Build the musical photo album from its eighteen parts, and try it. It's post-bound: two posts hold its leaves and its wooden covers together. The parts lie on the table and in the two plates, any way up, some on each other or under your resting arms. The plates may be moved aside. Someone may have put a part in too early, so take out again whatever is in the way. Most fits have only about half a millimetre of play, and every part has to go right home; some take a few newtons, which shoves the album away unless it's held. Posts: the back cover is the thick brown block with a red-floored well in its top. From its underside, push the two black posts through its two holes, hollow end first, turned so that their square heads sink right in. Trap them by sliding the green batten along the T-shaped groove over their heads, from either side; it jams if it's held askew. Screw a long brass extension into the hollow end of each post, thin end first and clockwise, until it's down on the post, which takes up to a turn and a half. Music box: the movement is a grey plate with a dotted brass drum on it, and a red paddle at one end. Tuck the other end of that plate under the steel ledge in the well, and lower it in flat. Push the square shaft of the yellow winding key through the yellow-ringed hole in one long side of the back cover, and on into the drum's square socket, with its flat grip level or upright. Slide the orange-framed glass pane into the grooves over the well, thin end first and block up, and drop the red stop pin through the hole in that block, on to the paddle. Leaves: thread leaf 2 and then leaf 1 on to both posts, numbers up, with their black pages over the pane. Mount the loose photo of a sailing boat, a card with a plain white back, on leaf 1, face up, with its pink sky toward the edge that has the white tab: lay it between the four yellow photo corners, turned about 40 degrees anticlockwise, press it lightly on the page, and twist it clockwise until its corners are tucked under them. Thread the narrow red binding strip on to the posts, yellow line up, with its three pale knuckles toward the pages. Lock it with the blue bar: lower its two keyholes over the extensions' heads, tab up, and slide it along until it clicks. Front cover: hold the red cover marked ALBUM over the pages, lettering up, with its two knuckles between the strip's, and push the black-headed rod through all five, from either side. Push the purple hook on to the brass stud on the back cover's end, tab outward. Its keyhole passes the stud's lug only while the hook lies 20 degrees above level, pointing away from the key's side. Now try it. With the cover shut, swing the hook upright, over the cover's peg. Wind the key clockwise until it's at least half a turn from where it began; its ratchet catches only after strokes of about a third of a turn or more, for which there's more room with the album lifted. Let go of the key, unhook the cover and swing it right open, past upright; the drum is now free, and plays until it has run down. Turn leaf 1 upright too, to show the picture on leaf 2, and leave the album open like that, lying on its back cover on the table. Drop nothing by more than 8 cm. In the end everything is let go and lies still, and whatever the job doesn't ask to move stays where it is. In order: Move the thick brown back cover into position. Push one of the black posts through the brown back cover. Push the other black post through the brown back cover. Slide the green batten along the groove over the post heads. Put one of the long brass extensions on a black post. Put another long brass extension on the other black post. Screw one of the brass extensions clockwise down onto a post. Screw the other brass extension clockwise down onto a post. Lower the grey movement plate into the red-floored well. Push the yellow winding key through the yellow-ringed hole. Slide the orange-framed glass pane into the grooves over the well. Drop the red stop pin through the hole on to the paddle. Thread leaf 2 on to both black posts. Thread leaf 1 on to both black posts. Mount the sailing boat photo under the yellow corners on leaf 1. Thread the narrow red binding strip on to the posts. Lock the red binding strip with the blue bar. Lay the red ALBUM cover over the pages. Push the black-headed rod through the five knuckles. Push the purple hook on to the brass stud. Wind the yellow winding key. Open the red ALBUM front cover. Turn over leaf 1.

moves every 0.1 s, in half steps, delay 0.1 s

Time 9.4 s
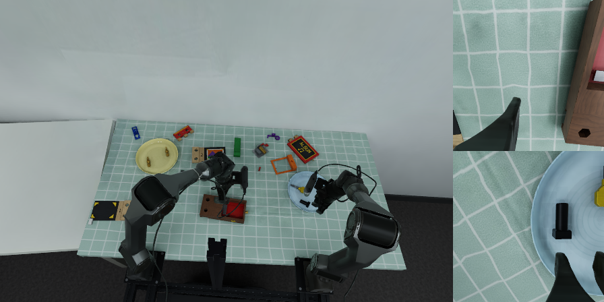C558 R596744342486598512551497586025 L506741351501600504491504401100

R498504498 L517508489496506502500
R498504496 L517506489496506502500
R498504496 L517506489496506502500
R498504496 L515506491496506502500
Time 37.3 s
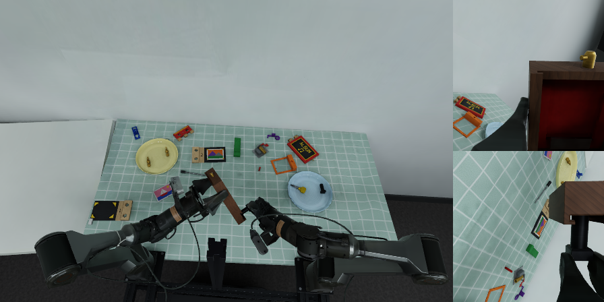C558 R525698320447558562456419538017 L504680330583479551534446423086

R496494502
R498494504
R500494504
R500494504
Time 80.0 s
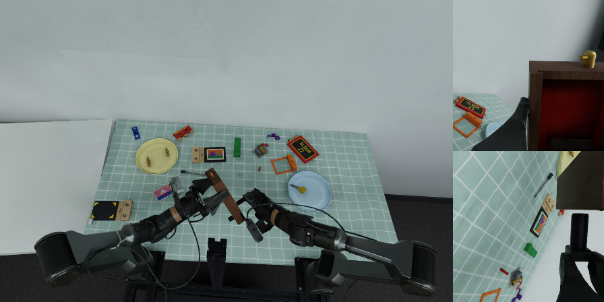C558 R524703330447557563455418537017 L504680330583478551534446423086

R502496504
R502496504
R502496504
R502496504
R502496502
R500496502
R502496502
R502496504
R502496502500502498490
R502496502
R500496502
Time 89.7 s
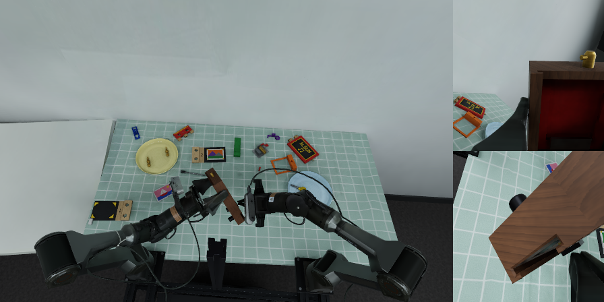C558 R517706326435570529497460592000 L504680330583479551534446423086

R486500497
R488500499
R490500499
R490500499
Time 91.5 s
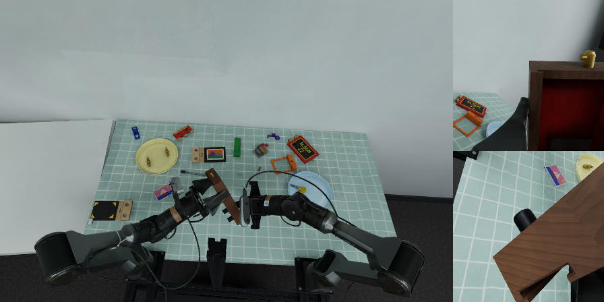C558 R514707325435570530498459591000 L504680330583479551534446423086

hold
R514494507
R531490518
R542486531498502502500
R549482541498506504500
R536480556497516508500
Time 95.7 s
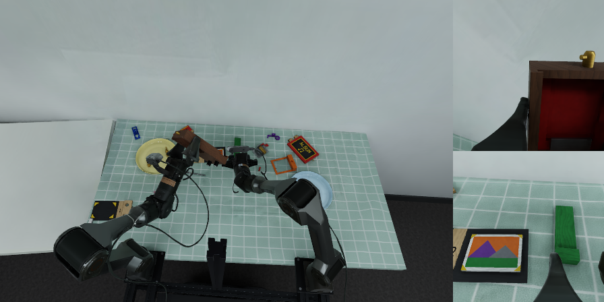C558 R521742395496554584600502504036 L478675368537476590558430458086

R506514502504510500500 L486518507496494500490
R506510502504510500500 L486518507496494500490
R506512502504510500500 L486520507496494500490
R506508502502508500500 L486518505496496502490
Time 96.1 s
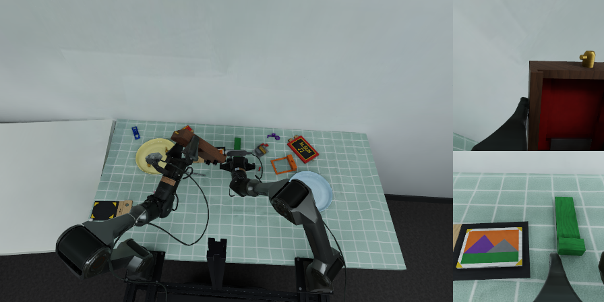C558 R520746393500553585600501499036 L477676369535477591558429460086

R506506502502506500500 L486518503496496502490
R508506501504506500500 L488518503
R508504503504506500500 L492516502
R508502503502506500500 L492516502496496500490
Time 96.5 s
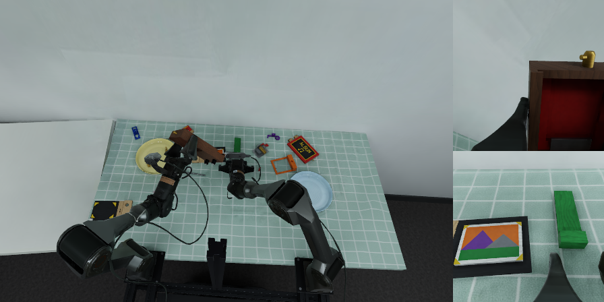C558 R520749392503553585600501496036 L475677370533478592559429461086

R506500506 L492516500
R508500505502504498505 L494514500
R508500505502504498505 L494512500
R508498505 L496512498
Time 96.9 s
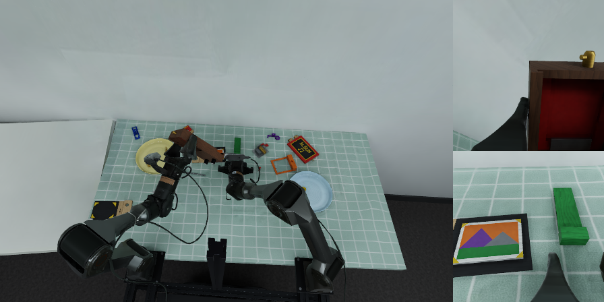C558 R519750392504552585600501494040 L474678370532478592559429462086

R508496505 L496512498
R508494507 L496512498
R508494507 L496512498
R510494507 L496512498
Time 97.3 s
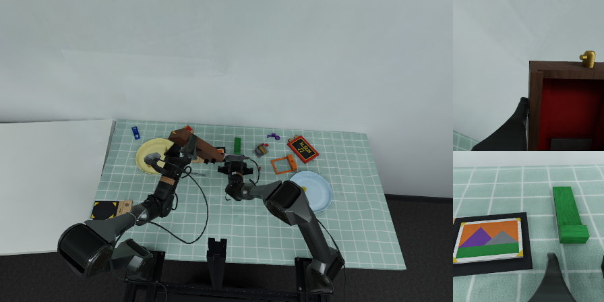C558 R519750392505552585600501493041 L474678370532478592559428463086

R510494507 L496510500
R510494507 L498508500
R510494507 L498508500
R510494507 L498506500
R510494507 L498506500
R508494505 L498506498
R506494506 L498506498
R506496504 L498506500
R506496504 L498506498
R504496504 L498506498
R504496504 L498506498
R504496504 L498506498
R504496504 L498506498
R504496504 L498504500
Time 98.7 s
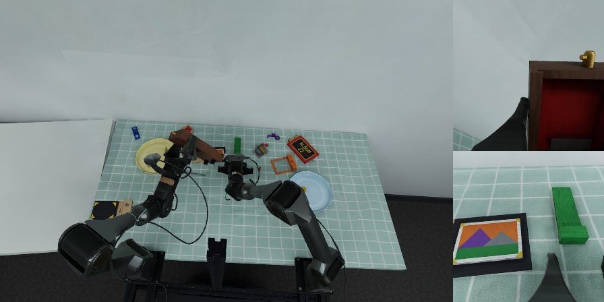C558 R520750392505552585600501493041 L474679370532479592559428463086

R504496504
R502496502
R502496502
hold
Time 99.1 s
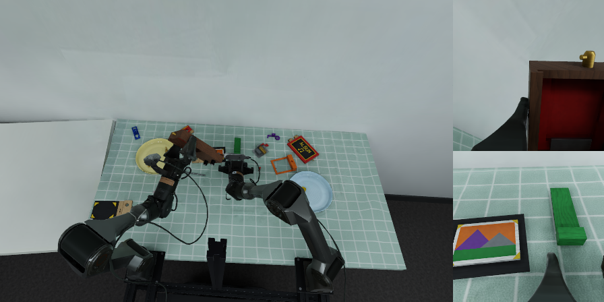C558 R520750392506552585600501493041 L474679370532479592559428463086

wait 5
R503504516502498500500
R508510528
R508514530504498502500
R504522526
R499524520
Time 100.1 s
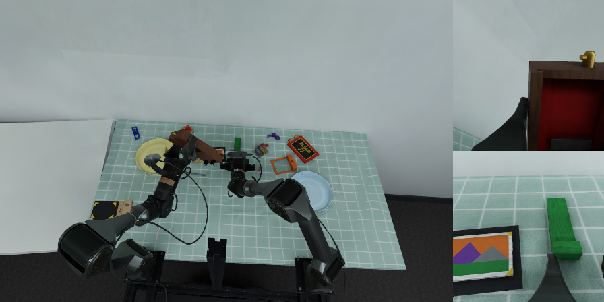C558 R522749396506550587600500493041 L474679370532479592559428463086

R497524518
R497522512
R495522510
R495522510
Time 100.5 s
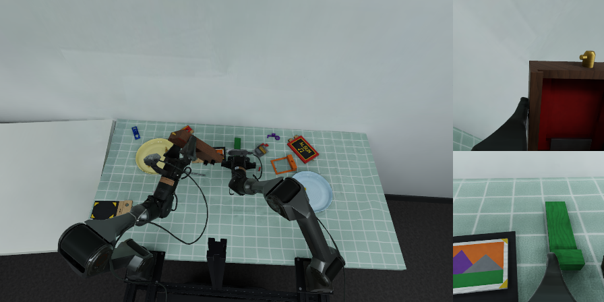C558 R523750400506549587600501493041 L474679370532479592559428463086

R493522508
R494522506
R492520506
R492520504
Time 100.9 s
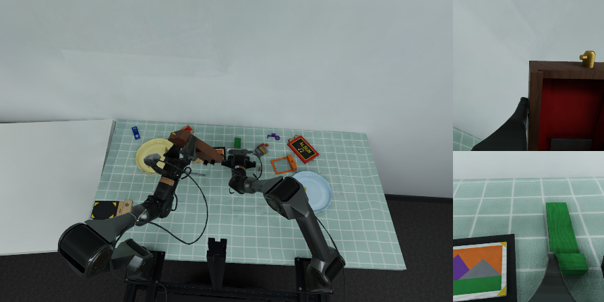C558 R523751401506549587600501493041 L474679370532479593560428464086

R494520504
R494518500
R494518498
R494516498
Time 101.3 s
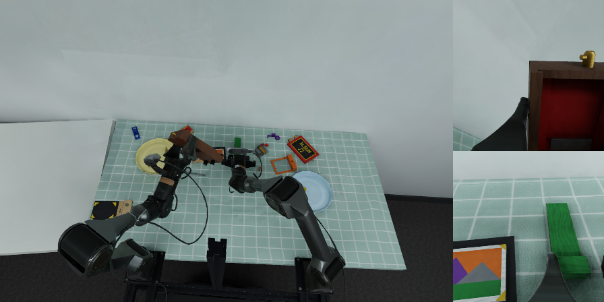C558 R523752402506549587600501493041 L474679370532479593560428464086

R494516498
R494516498
R494516498
R494516498
R494514498
R496508498
R498504500
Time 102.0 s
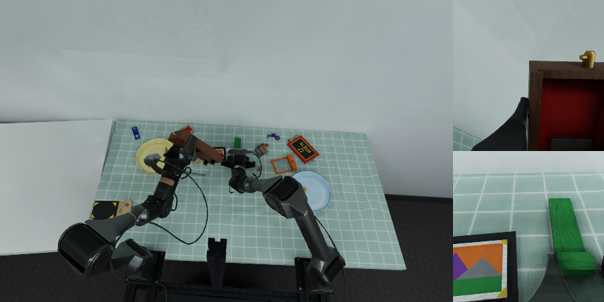C558 R523754402505550586600501494041 L474679370532479593560428464086

hold
hold
R498502500500500498476
R498502498500500498476
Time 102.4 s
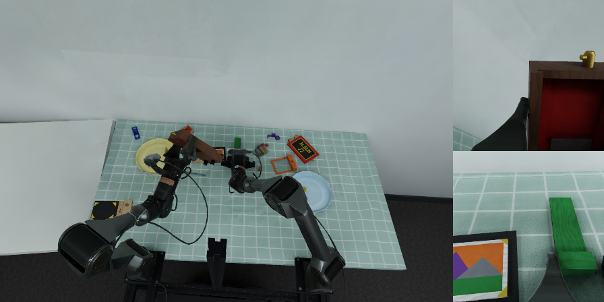C558 R522754402505550586600501494035 L474679370532479593560428464086

R500500498500500500488
R500500498500500500488
R500502498500500500488
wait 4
R500486496
R498470496
R498462494
R500458494
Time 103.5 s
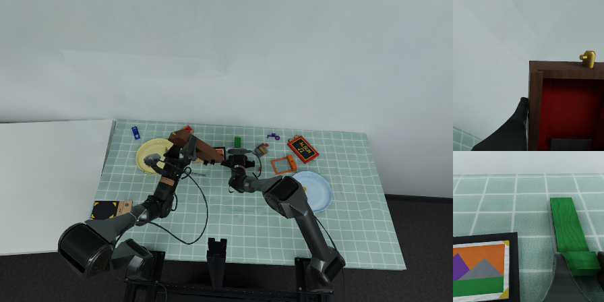C558 R522751402505550587600501494029 L474679370532479593560428464086

R494452498502492500490
R488444503504482500490
R482424505508468496490
R481406509511458491490
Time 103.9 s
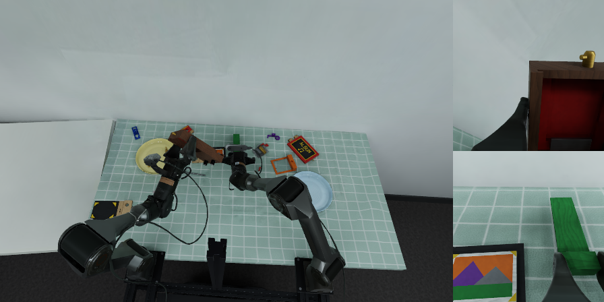C558 R521745402500549587600501500029 L474679370532479593560428464086

R486398503511454487490
R490398497511452483490
R497406484511454479490
R503414478510454475490
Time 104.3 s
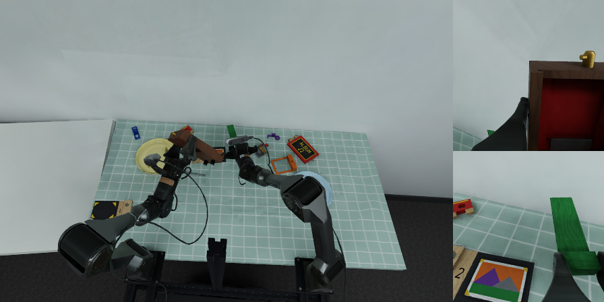C558 R518730404480545587597494525029 L474679370532479593560428464086

R510424469510456471490
R518430463510458467490
R527438458510462465490
R535446456508466463490
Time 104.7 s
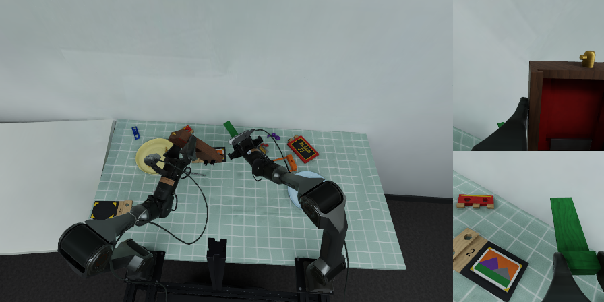C558 R519718399466544583585477547029 L474679370532479593560428464086

R547454453508470461490
R555460452507472457490
R563468452507476455490
R569474454507480453490
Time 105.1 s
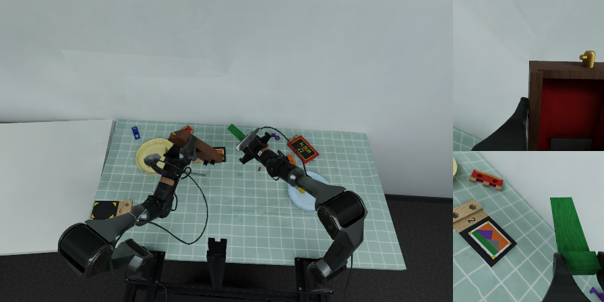C558 R527711392462549578568458560029 L474679370532479593560428464086

R565474452509482451490
R561474452509482451490
R547472453511482453490
R537472454513482455490
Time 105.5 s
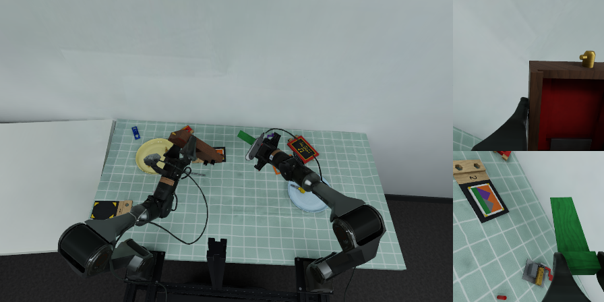C558 R537707385466556576546440565029 L474679370532479593560428464086

R521468455515478459490
R507466453516474461490
R487464453516470463490
R475464451518468465490
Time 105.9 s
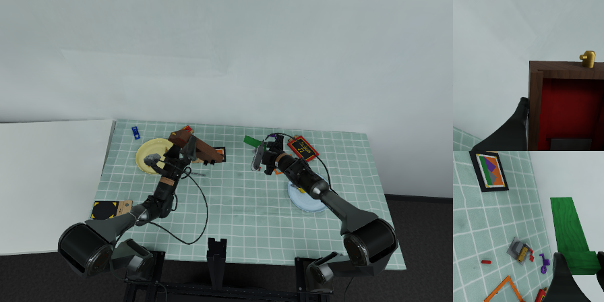C558 R540702378470557577522426564029 L474679370532479593560428464086

R465462452520468467490
R461458452522466467490
R461456452524466468490
R461452452526466470490
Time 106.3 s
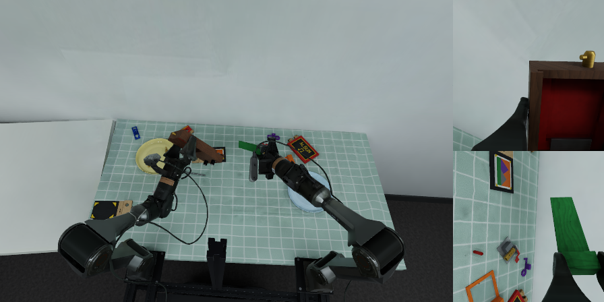C558 R534696371466555577495418557029 L474679370532479593560428464086

R463448454528468470490
R465448454528470472490
R467444454530470472490
R469440454532470474490
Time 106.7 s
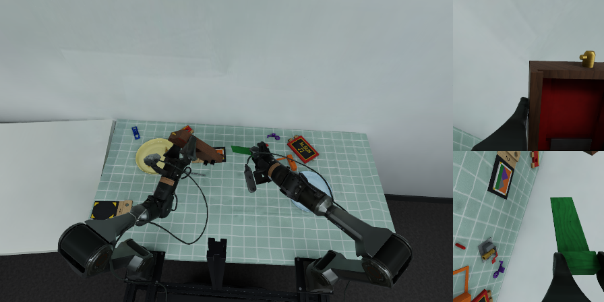C558 R528689364461550577471413541029 L474679370532479593560428464086

R471436454536472474490
R473432454537472476490
R479436459533478480490
R486442463529482484490
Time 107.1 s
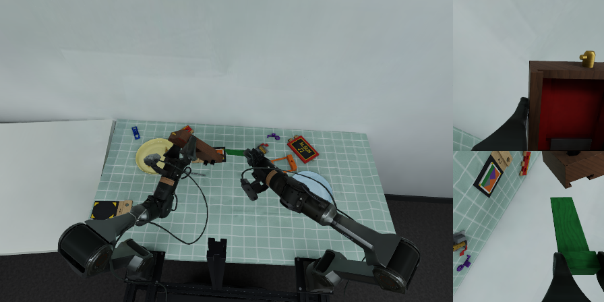C558 R523680356454542579453414518029 L474679370532479593560428464086

R488456473523486489490
R489464481520490493490
R489480491512494497490
R490490495506496500490
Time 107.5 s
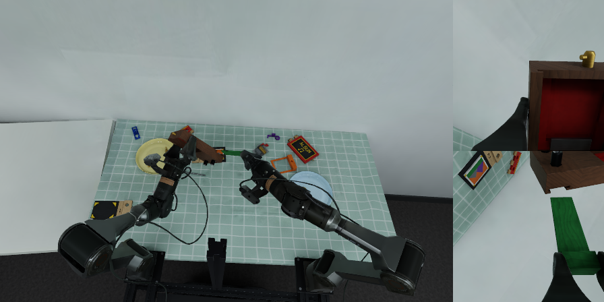C558 R520675352451536579445417503029 L474679370532479593560428464086

R494496498
R492500499
R490504499
R488506499
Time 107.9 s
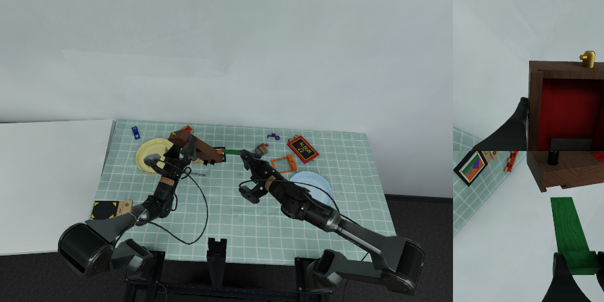C558 R519674353450534580444417501029 L474679370532479593560428464086

R488506499
R490506497
R492504497
R492504495
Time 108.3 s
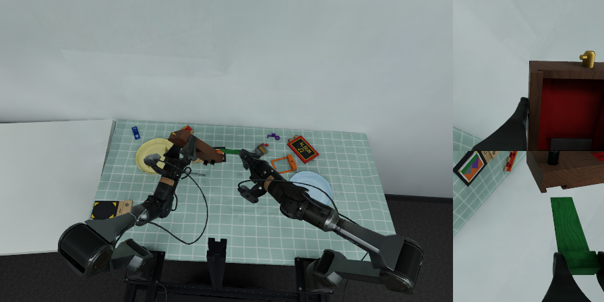C558 R519674353451534580445417501029 L474679370532479593560428464086

R492504495
R492504495
R492504497
R492504497
R492504497
R492504495
R494504494
R494504496
R494502496
R494502496
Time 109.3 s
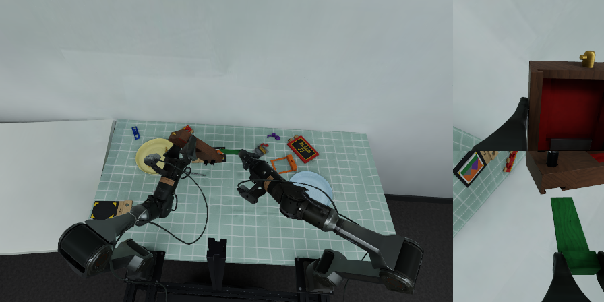C558 R518674353450534580445417501029 L474679370532479593560428464086

R496504496
R496502496
R496502496
R496502496
R496502496
R496502496
R496502496
R496504498
R498504498
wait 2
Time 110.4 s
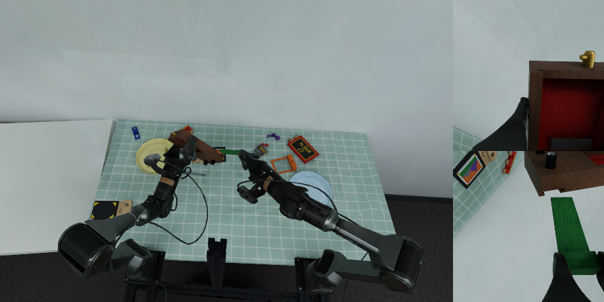C558 R518674353450534580445416500029 L474679370532479593560428464086

hold
hold
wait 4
R494504504
R490506507502502500490
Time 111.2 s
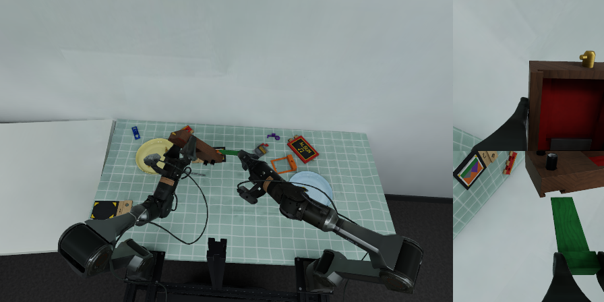C558 R518675352450534579445416501029 L474679370532479593560428464086

R488508505
R490506503
R496506500500504492490
R500504498495504486490
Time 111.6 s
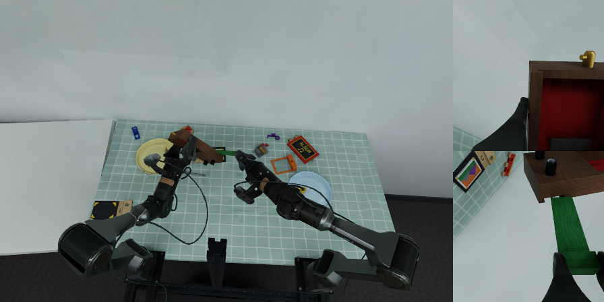C558 R516676353449533580446416500029 L474679370532480593560429464086

R498500500493506480490
R496498500491506477490
R494496502493506476490
R492498502493506476490
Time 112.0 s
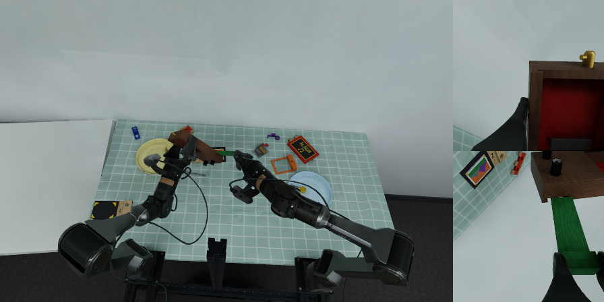C558 R514676353456541580436423504029 L474679370532480593560429464086

R492498500493506480490
R492500500493504482490
R494502502493504486490
R494504504493504488490
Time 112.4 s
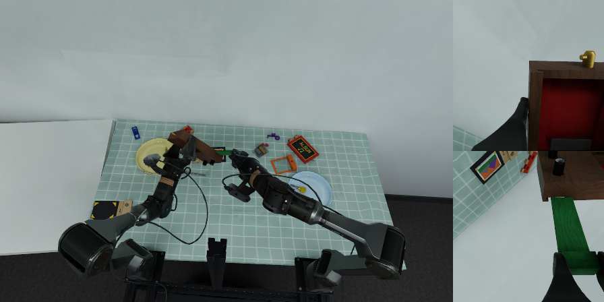C558 R513675353461547579430429508029 L473679370531480593561429464086

R494508506496502492490
R496510506498502494490 L504498498
R498512506 L504498498
R499512508 L504496498
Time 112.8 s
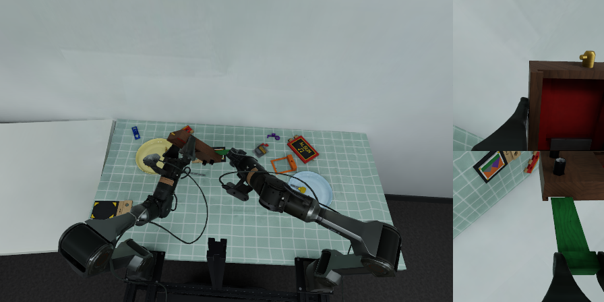C558 R512675354462548579429430509029 L473680371531480593561429465086

R498510506 L504496498
R498510506 L506494496
R498508504 L506494496
R498508504 L506494496
R498508504 L506494496
R498508504 L506494496
R498508504 L506492496
R498508504 L506494496
R498508504 L506494496
R498508504 L506494496
R500508504 L506494496
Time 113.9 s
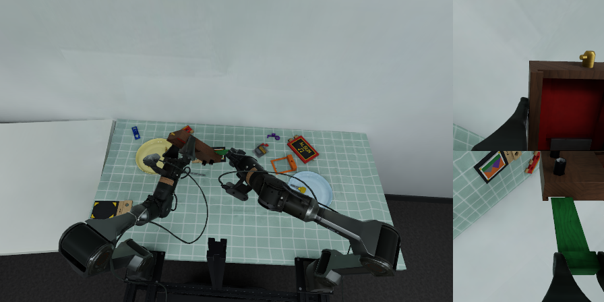C558 R512675354463549579429431509029 L473680371530481593561429466086

R500506502 L506492496
R500506502 L506492496
R500506502 L506492496
R500506502 L506492496
R500504502 L506492496
R500504502 L506492496
R500504502 L506492496
R500506500 L506492496
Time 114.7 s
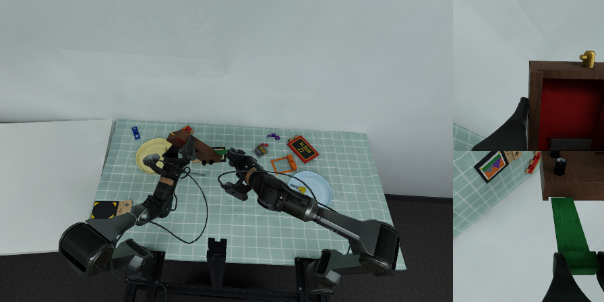C558 R511675354463549579428431509029 L473681371530481594562429466086

R500506500 L506492496
R500504500 L506492496
R508502500498498504490 L506494496
R514498499500496508490 L506492496
R520496497501494514490 L506492496
R522494497503494516490 L506492496
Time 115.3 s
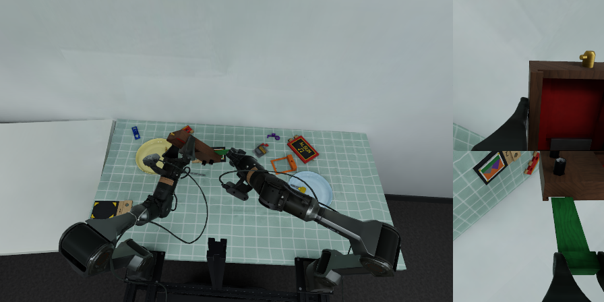C558 R512675354461548578430429508029 L473681371530481594561429466086

R520492497503496514490 L506492496
R518494497503496518490 L504492496
R520498497505496522490 L502494498
R516496499507498518490 L500494498
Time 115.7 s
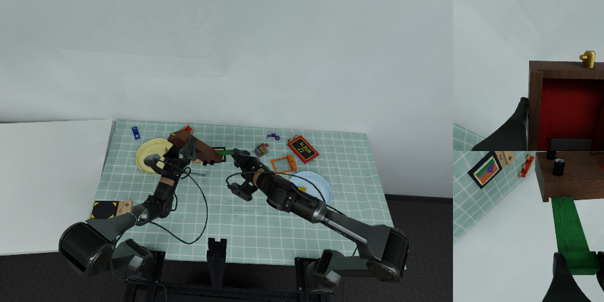C558 R514676354455545577435424506029 L473680371531481593560428465086

R514494499507498516490 L500496498
R514492499507498516490 L500496500
R512492499507498514490 L500496500
R512490499507498512490
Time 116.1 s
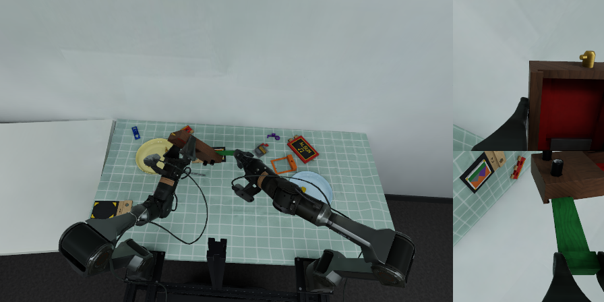C558 R515677354451539578441419504029 L473680370531480593560428465086

R512488499507500510490
R510488499504500508490
R510486497504500506490
R510486497504500506490
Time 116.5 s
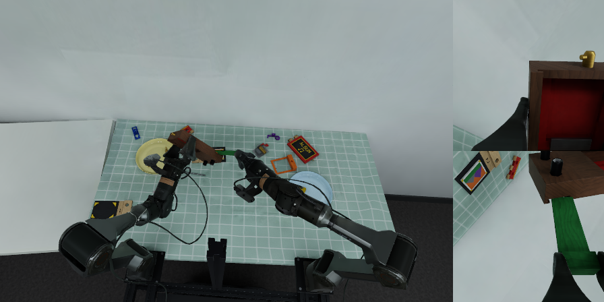C558 R516678354449537578444417502029 L473680370531480593560428465086

R510486497504500506490
R510486497504500504490
R508484498
R508486498
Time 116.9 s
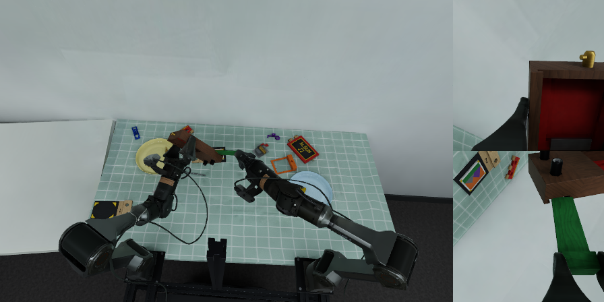C558 R516678355449536578445417502029 L473680370531480593560428465086

R508486498
R508484498
R508484498
R508484498
R508486498
R508484498
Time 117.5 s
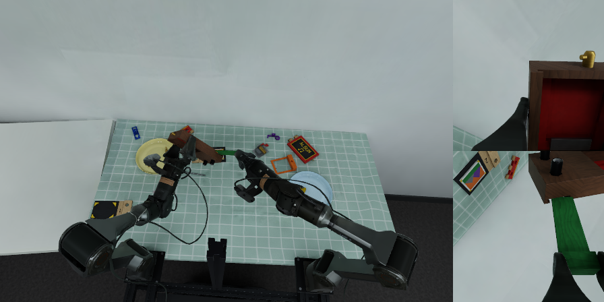C558 R516678355449536578445417502029 L474679370531480593560428464086

R508488498
R508488498
R506488498
R506488498
R506488498
R506488498
R506488498
R506490498
R506490498
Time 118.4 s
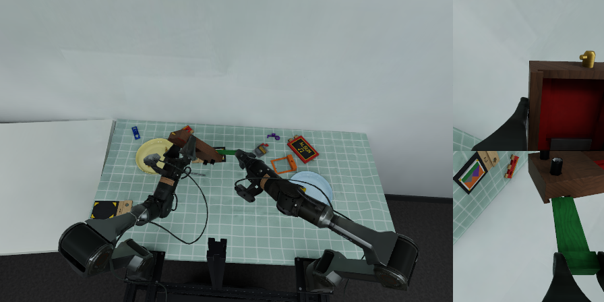C558 R516677354449535578445416502029 L474679370531479593560428464086

R506490498
R506490498
R506490498
R506490498
R504490500
R502492500 L496502500
R500494500 L496502500
R500494498 L496502500
